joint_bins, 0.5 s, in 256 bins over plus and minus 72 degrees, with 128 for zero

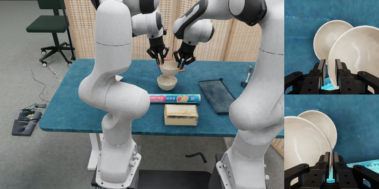R joints 28 10 -4 -126 18 141 -25, 517 -3 177, 2 21 -98, -18 -96 -21, 5. L joints -16 9 6 -125 -20 133 -32, 539 113 188, -3 -22 -97, -16 -96 23, 15. Camera -572 82 821, 78 9 -62, 12 -99 0

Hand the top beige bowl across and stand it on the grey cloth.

128 128 128 128 128 127 128 0 128 125 128 129 130 125 126 89
